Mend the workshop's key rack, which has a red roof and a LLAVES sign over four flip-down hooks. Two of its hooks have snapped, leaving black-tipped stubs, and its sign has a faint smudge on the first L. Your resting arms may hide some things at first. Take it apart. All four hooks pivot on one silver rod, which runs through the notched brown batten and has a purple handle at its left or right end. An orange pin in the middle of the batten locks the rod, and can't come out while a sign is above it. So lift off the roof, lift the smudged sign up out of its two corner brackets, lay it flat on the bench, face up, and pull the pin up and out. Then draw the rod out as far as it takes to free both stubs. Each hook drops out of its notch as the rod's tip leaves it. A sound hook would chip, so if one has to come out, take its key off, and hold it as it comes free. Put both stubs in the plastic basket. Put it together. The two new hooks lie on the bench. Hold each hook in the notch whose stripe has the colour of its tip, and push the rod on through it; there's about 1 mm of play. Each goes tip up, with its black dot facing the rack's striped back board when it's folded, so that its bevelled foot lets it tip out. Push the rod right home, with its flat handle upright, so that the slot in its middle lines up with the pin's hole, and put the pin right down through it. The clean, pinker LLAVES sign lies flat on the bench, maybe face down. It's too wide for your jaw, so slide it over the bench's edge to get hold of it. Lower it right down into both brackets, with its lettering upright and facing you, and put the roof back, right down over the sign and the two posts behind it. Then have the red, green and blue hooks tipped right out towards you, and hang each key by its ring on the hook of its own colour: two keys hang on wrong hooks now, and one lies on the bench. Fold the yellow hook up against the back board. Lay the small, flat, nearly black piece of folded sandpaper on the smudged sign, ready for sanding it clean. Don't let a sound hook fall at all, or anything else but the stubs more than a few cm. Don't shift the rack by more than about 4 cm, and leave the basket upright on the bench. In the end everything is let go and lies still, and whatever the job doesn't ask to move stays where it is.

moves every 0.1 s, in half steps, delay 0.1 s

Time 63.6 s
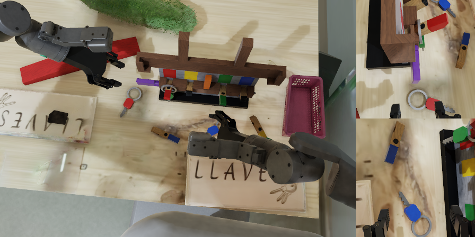C575 R520686292454580539506459591072e623620236 L473677324568573493490499401037e393609258

R498492510506488490500 L547498495501502493500
R498492508506484486500 L516500496
R499488512509476479500
R497482515512470476500
R500484516511470474500
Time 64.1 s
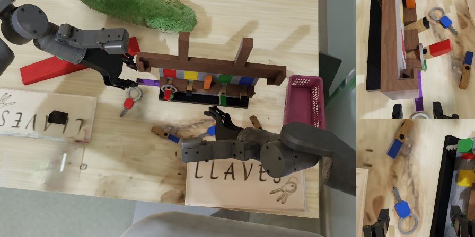C575 R519683294460584536482454587072e621612245 L479677323570571492489500401037e395610260

R501484518511470474500
R501482518514472475500
R499482519514472475500
R497484515511470474500
R500482516511470474500 Le500488504
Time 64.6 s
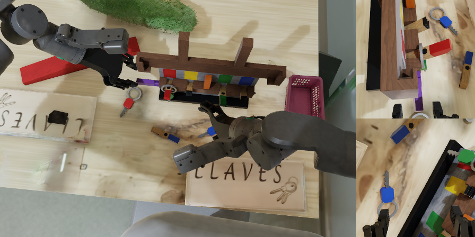C575 R519680297470589535450454573072e614600256 L478677323570571492489500401037e395610260

R501482518511470474500 Le500488504
R501482518511472474500
R499482519514472475500
R499482519514472475500
R501482518513472473500
